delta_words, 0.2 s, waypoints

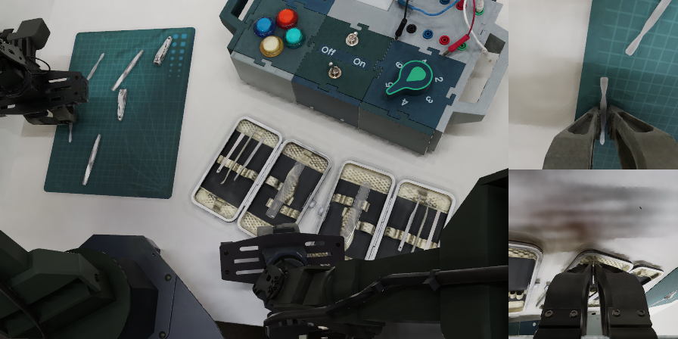R -101 696 121, -24 86 44, -97 -22 -8, 0. L -442 698 322, -1 100 1, 100 1 8, 4. Camera 712, -18 94 29, 98 18 0

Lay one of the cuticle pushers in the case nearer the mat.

R right 6 down 7 near 1 tipright 1 L right 1 up 1 near 2 close 4
